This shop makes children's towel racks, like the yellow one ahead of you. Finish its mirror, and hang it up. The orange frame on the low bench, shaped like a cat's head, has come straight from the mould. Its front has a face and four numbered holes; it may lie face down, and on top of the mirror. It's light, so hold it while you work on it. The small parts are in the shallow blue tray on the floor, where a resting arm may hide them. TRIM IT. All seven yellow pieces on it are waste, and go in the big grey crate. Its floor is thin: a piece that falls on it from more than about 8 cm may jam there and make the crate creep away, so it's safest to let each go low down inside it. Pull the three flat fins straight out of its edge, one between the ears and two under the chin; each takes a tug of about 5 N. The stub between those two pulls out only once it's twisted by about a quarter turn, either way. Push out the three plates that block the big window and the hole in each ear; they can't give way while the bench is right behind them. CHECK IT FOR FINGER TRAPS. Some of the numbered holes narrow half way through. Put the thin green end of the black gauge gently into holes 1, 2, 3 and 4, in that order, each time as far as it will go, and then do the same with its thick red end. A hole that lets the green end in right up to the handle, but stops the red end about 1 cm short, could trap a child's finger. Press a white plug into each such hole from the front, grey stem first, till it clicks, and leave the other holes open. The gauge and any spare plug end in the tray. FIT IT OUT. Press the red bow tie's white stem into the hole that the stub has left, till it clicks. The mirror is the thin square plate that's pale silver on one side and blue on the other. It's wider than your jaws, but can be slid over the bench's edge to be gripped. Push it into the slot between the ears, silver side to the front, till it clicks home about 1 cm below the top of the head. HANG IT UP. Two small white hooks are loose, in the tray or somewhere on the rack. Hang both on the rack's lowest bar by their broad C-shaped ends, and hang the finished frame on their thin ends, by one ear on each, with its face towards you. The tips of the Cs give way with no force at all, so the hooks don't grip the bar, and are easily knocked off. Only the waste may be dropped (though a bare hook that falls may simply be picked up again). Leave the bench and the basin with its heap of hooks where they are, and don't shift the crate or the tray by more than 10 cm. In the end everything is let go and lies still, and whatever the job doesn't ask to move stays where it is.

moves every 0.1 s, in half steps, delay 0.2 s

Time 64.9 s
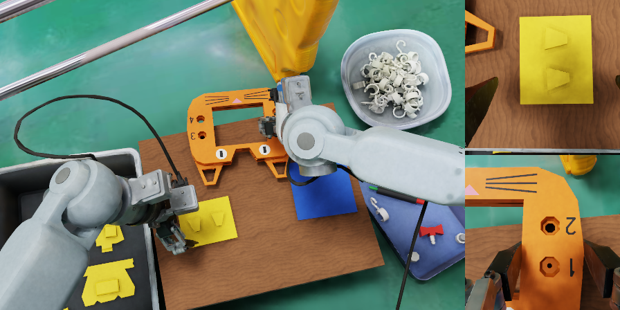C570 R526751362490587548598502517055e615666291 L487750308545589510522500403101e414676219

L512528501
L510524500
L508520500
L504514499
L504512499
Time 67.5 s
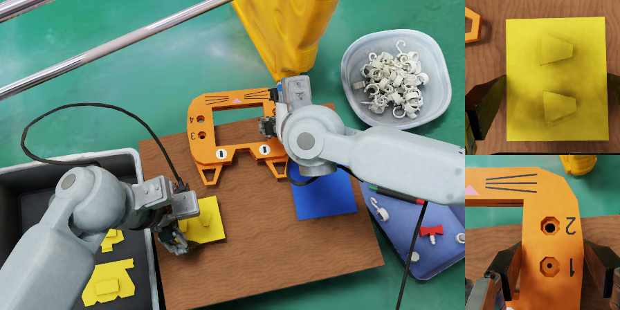C570 R526751362490587548598502517055e615666291 L481753306545589510522500402087e413676215

L355500478
L353500480
Re500490508 L351500477
R496500489e501494506 L351500477
R495500478 L353500478
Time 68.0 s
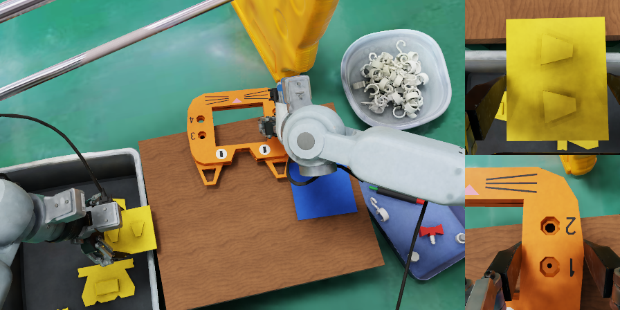C570 R526751361490587548599502517055e615666290 L446753300545589510522500402087e403664207

R485502449 L355504478
R478504425 L357506481e478464505
R469506409498500500490 L388532488e490486518
R465504406 L416560492
R465504406 L464598494
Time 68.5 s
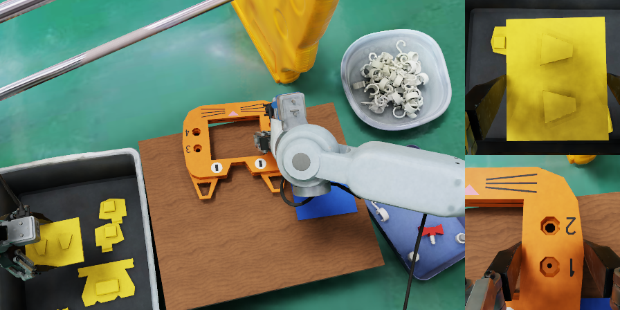C570 R523751350491587549599501516055e615669289 L413755295544589510522500402087e399658206

R468504405e487538466 L485618501
R466504404500500502490e483540466 L497622503
R466504404 L497618503
R474508423 L493584503
R479514438 L494554501
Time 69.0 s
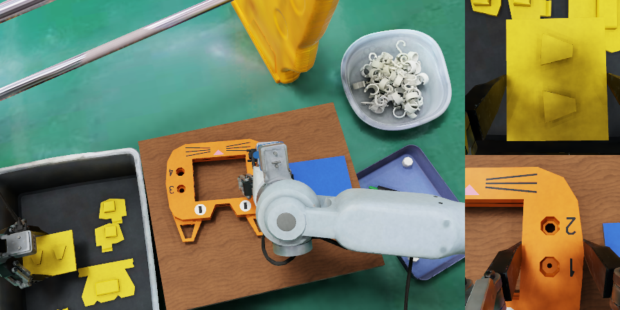C570 R515751328491587549599502515055e612676283 L409783294545589510521500402087e405667215

R489518467 L489522504500498500516
R495522485 L495506505500500500516
R501520496 L497498505500500500513
R501516496 L501498504500500500505
R499508496
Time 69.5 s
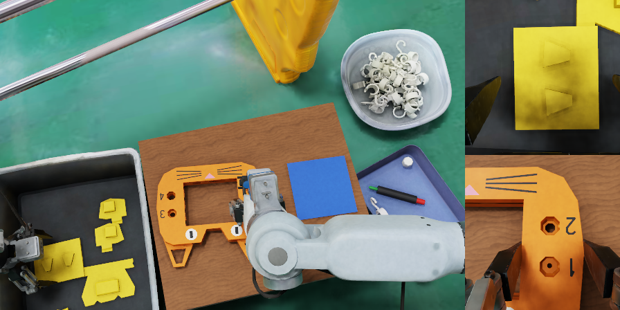C570 R513755321491587549599502515055e609679280 L408790294544589510522500403100e409672221

hold
hold
L500498502
R500502498498502500520 L500482502
R500502498498502500520 L500468502
R502488492500500500517 L499430504
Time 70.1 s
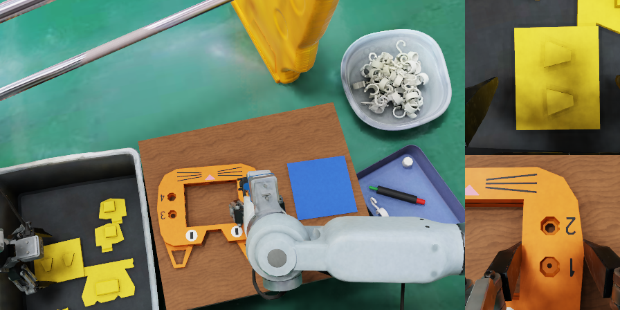C570 R512756320491587548599502515063e610679280 L408788294545589509522499403101e407669219

R503476486500500500505 L500400502
R519458480499502506527 L501378506
R533448472495506513526 L505372507
R577462484492514529519 L507378506
R603480496488520544505 L503382505
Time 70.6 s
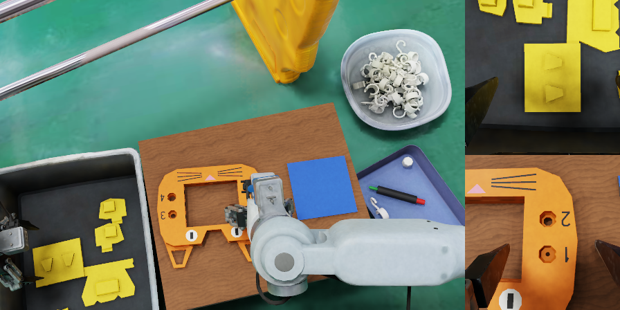C570 R516749317489587547599506513095e618674277 L408765294545589509523499403101e401661211

R641496509485530542500 L503416503
R641498509485534540500 L502446502e478456489
R644500513485540530500e604388420 L504478499e484468499
R649504512482544518500e574398434 L498492500
R643504513480548508500
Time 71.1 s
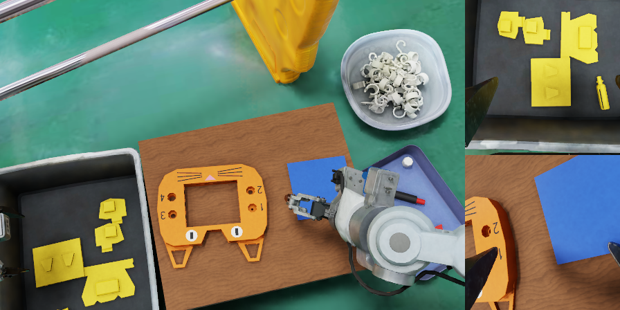C570 R546748317468585542590541484100e648652262 L408747294545589510522499403101e395651205

R650504517479552495500
R642504515472554486500 L499498504
R644502515470556479500 L499498504e493484503
R636498522467556474500 Le493482505
R634498523464554469500e485536513 L497500497
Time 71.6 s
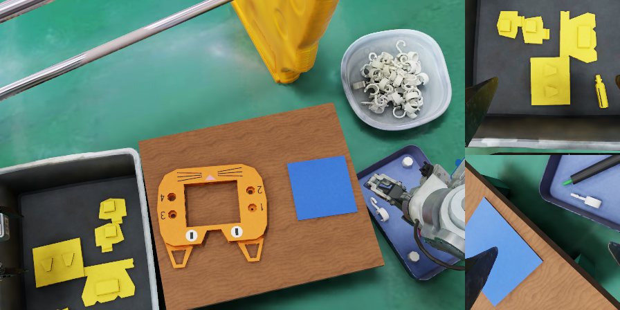C570 R582750318491595530572528436100e657637256 L409747295545589510523499403101e394649205

R593496525474540478500e483544513
R559496521485528486500
R528498510491514494500
R507498508
hold
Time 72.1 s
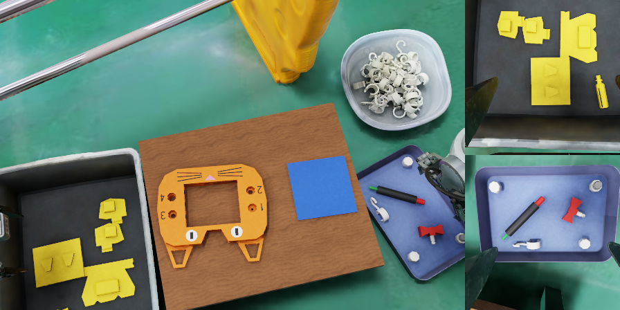C570 R604750321514599508551500414100e655642258 L408747295545589509522499403101e393647206

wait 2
R496498507e498504500
R490502526503504505500e494518499
R483506551506510511500e486536497
R481512567507516516500e479554493
R481518578506522520500e470570489
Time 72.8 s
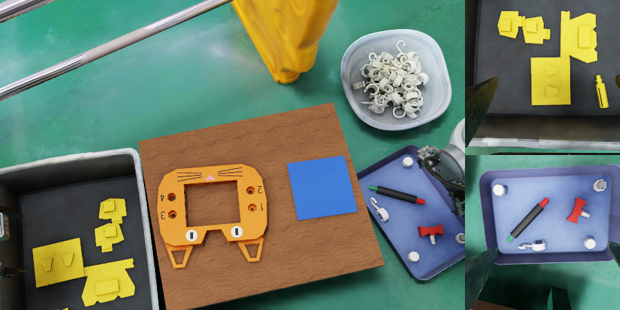C570 R602750326510599509548503413100e653647258 L408747295545589510522499403101e393647206

R489524579505528526500e461582483
R503532570502534529500e455586474
R517544553499540531500e448588466
R528558531495544532500e442588458
R538570504491546533500e437582453
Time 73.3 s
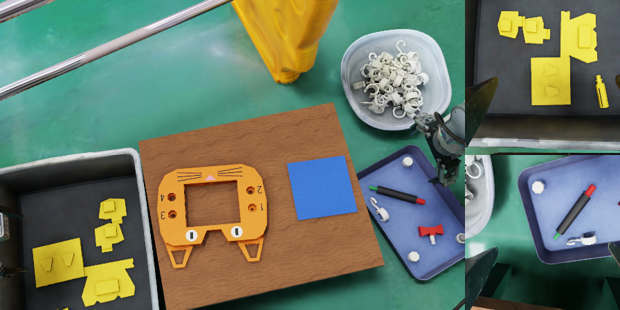C570 R598757344490599513524515404100e643665253 L408747295545589510522499403101e393647206

R544580477489546532500e438574447
R543586454487546530500e440562446
R538586441486542528500e444552449
R530576439487536524500e452540459
R520560445490528518500e464528468
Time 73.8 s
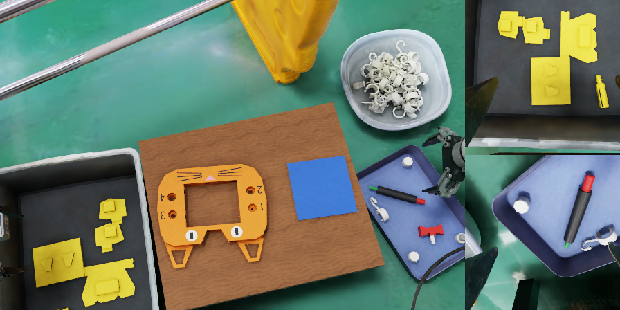C570 R606775339468594512484507402100e629682243 L408747295545589510522499403101e393647206

R513536462494516511500e478516477
R508516483497506503500e492506490
R505502497
hold
hold
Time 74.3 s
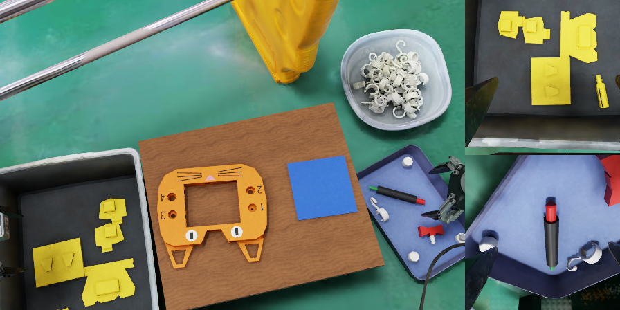C570 R608784331462592512471500404100e622687237 L408747295545589510522499403101e393647206

hold
R498510500
R494520501
R487530501
R485532503
R485528503
R489522502
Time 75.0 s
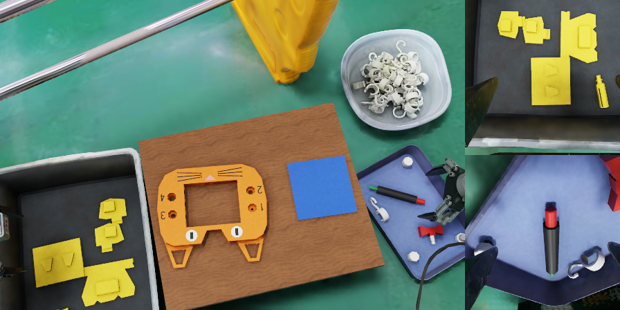C570 R607789331462592512471500404100e621688238 L408747295545589510522499403101e393647206

R491516504
R493514505
R491514504
R491514502
R493512503
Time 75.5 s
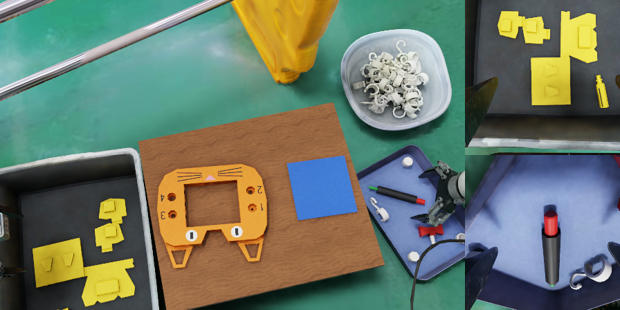C570 R605793331462592512471500404100e619689240 L408747295545589510522499403101e393647206

R495508503
R495508503
R495506503500500500460
R496502501500500500460
R500500502502500500460
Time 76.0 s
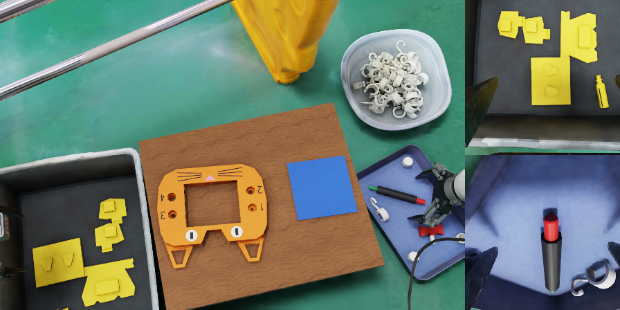C570 R604795331462592511471500404091e618689241 L408747295545589510522499403101e393647206

R500500502502500500460
R498502500500500500460
R498500502500500502460
R498500502500500502476
R498500502500500500490
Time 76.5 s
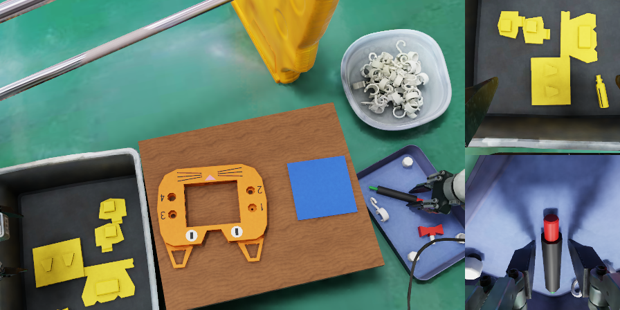C570 R604795331462592512471500404018e618690241 L408747295545589510522499403101e393647206

R500500502500500500491
R500500502500500500491
R500500500500500500491
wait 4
R498488502
R498478502
R500450502506496499490
R502428502511492498490
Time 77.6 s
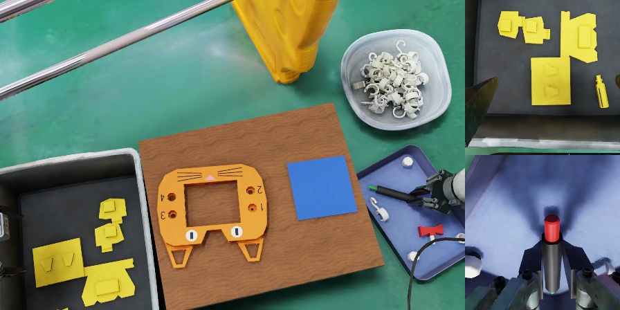C570 R604793331462592512471500404018e619689238 L408747295545589510522499403101e393647206

R496398501530478492490
R487378503550464488490
R480364496562454481490
R480358496565450475490
R477354493564450471490
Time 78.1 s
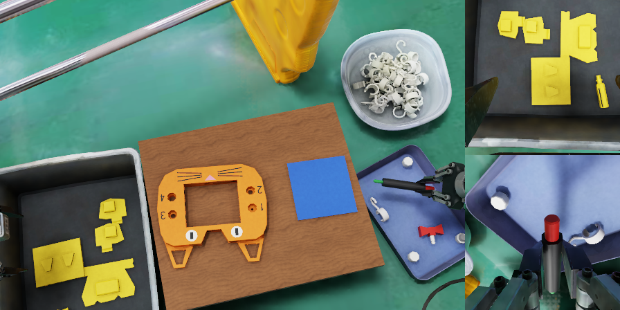C570 R602768333464588532495532405018e626683221 L408747295545589510522499403101e393647206

R479354495560452468490e526440401
R471358492556454467490
R469362493554456467490
R438400484546448469490e544428460
R410436480537442471490e559426493
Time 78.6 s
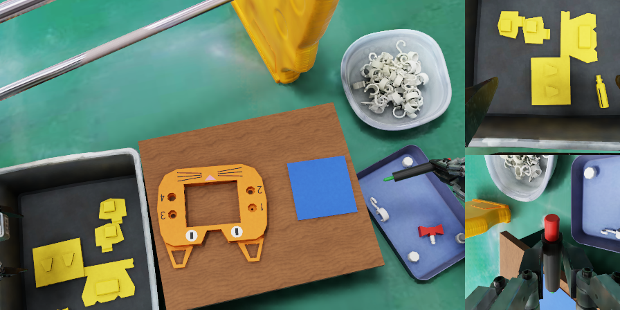C570 R597733333467572561544569443018e634669200 L408747295545589510522499403101e393647206

R378478469530434474490
R360502465528432475490
R352512463528430477490e565456584
R352506467531430480490e566460609
R356508466537430480490
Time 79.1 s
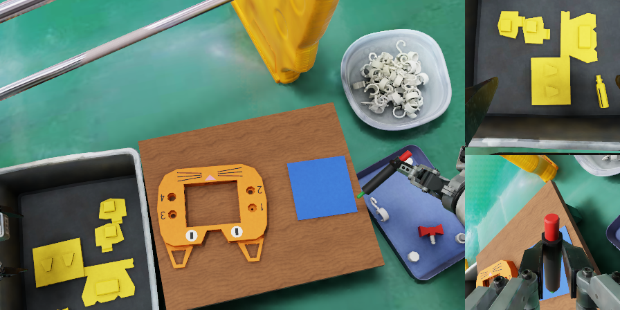C570 R568725327449562559577563501018e644659204 L408747295545589510522499403101e393647206

R356510466541434480490
R357508470549440482490
R357504472555446483490
R359506471558454486490
R361502471560460489490
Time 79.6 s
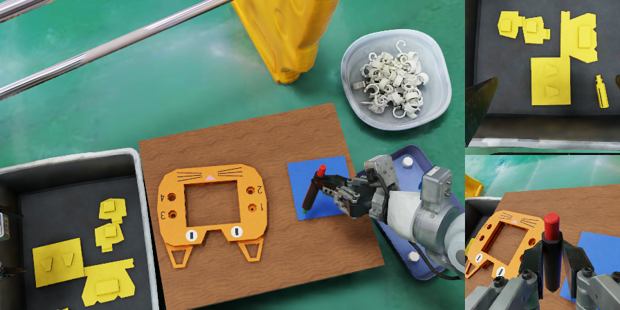C570 R533727320430552549569532565018e649660224 L408747295545589510522499403101e393647206

R397504475545472491490e464548531
R432504485528484496490e476530525
R472504498515492497490
R490502500
hold
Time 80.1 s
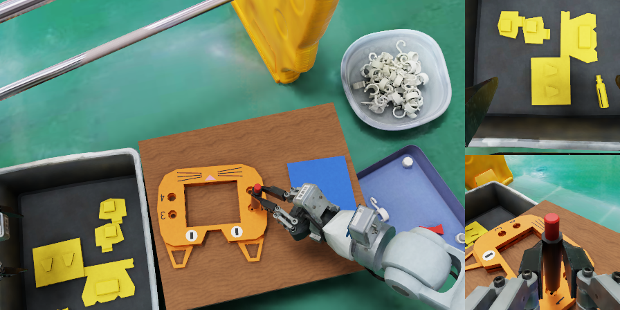C570 R511728315422540549553501585018e642670231 L408747295545589510522499403101e393647206

hold
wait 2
R500506498
R500510498
R500516498
R498516498
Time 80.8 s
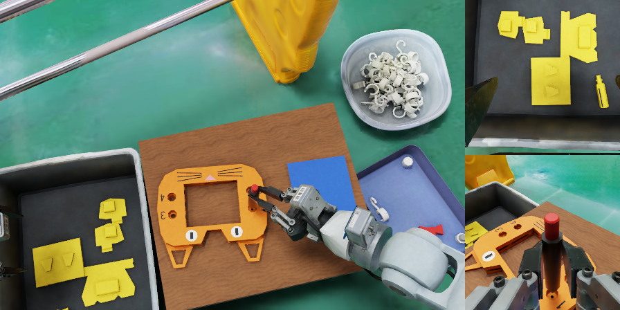C570 R511729316422540549553500585018e642671231 L408747295545589510522499403101e393647206

R498510500
R500508500
R500510500
R500510500
R498510500
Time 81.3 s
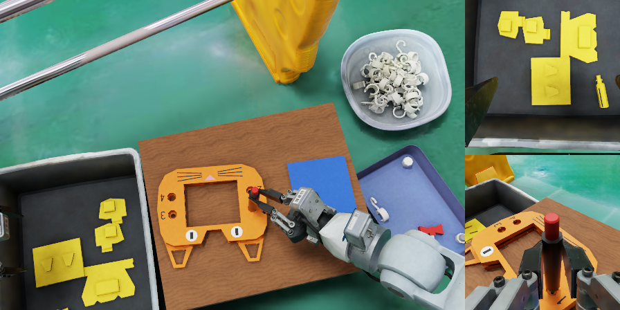C570 R511731315422540549553500585018e641672231 L408747295545589510522499403101e393647206

R498512502
R498516500
R500500500
R500500500500500500490
hold
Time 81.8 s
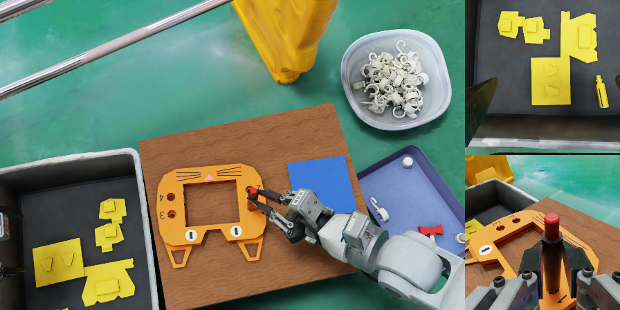C570 R510733316422539549553500585018e640673231 L408747295545589510522499403101e393647206

hold
hold
hold
R500494500
R500484500
R501468506
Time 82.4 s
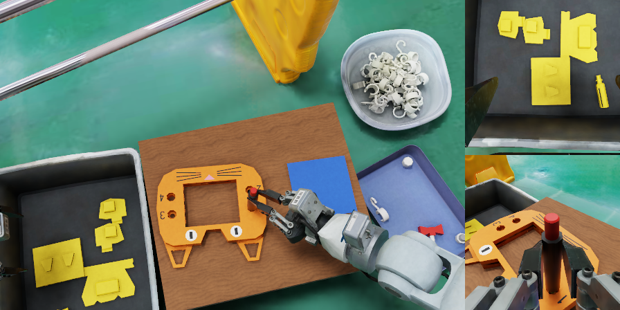C570 R511732316422539549553500585018e640673231 L408747295545589510522499403101e393647206

R499456514
R497470524
R495484530500502500490
R498498528
R497496524
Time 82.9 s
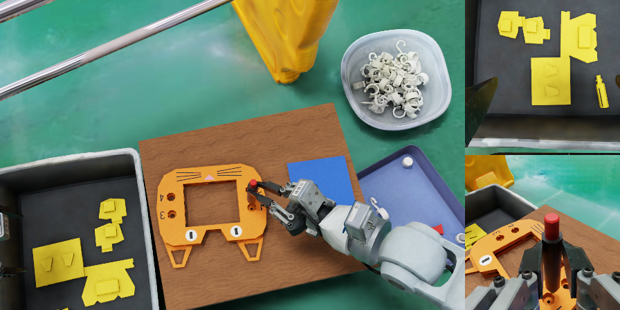C570 R510727319422540549553500585018e641672233 L408747295545589510522499403101e393647206

R500498520
R498500518
R499504514
R499508512
R498508508
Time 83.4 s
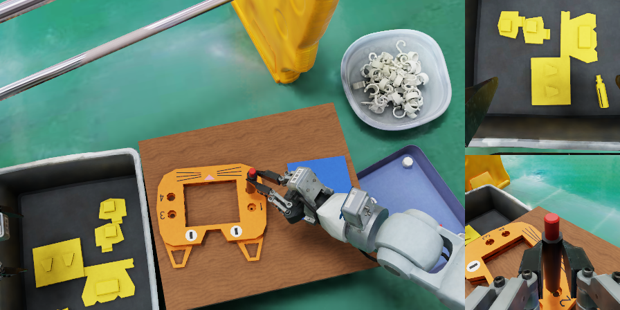C570 R510727324423540549553500585018e639674235 L408747295545589510522499403101e393647206

R497504503
R498498502
hold
hold
R498502502
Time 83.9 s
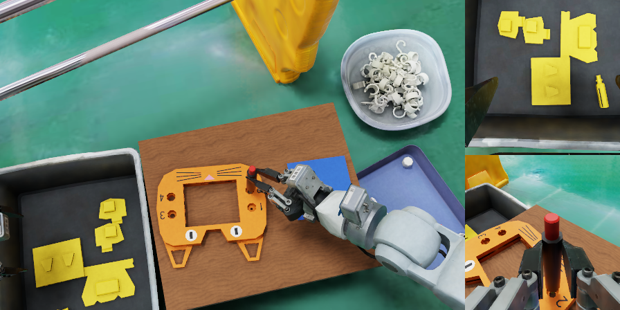C570 R510729325423540549553500584018e638675235 L408747295545589510522499403101e393647206

R495508503
R496514501
R498514500
R498508500
R498508500
R498510500
R500510500
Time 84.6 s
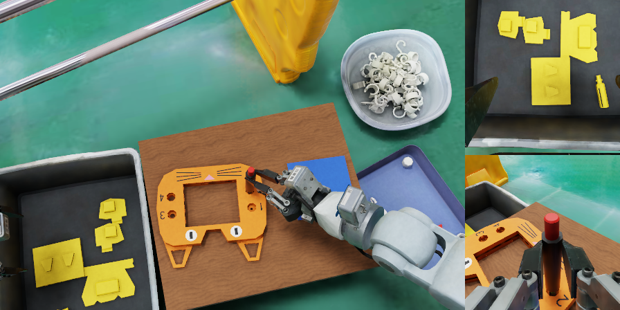C570 R509731325423540549554500584018e637676235 L408747295545589510522499403101e393647206

R500510500
R498510502
R498508500
R498508500
R500510500
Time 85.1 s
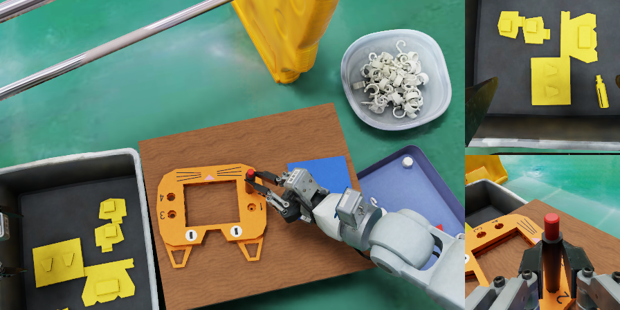C570 R509734325423540549554500584018e636677235 L408747295545589510522499403101e393647206

R500510500
R500512498
R500500500
R500500500500500500490
hold
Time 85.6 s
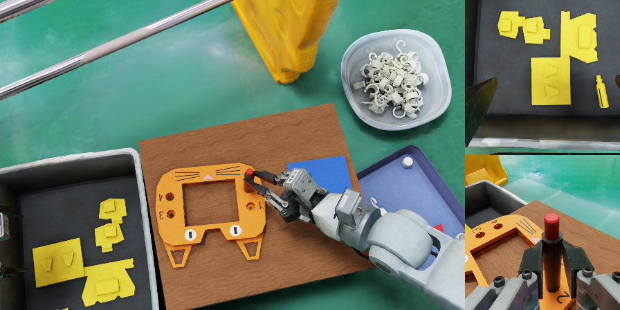C570 R509734325422539549553500585018e636677235 L408747295545589510522499403101e393647206

hold
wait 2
R500494498
R500488498
R500470500
R500456502
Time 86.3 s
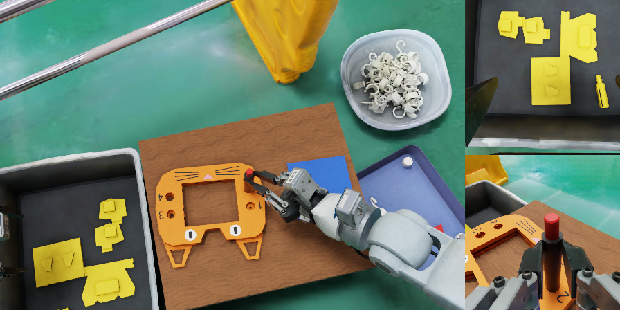C570 R509734325422539549553500585018e636677235 L408747295545589510522499403101e393647206

R484454497
R469462491
R447476482
R431486479
R437492480
